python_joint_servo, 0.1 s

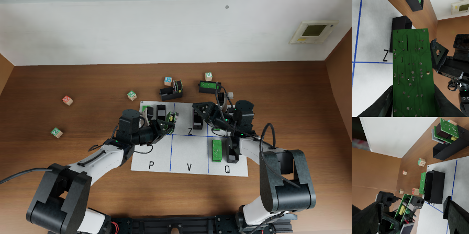R joints 2 96 40 37 -51 57, 400 -101 159, 55 81 -21, 13 -34 -93, 70. L joints -21 92 41 16 37 -58, 337 9 131, 39 -80 -45, 7 -46 88, 35. Camera -6 -3 899, 45 -2 -89, -3 -100 0
right.servo_j([0.037, 1.681, 0.697, 0.647, -0.898, 0.991])
right.gripper.move(0.070)
left.servo_j([-0.371, 1.604, 0.714, 0.277, 0.650, -1.015])
left.gripper.move(0.035)

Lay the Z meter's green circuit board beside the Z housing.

right.servo_j([-0.062, 1.776, 0.988, 0.109, -1.078, 0.293])
right.gripper.move(0.069)
left.servo_j([-0.496, 1.648, 0.944, 0.012, 0.290, -0.720])
left.gripper.move(0.021)
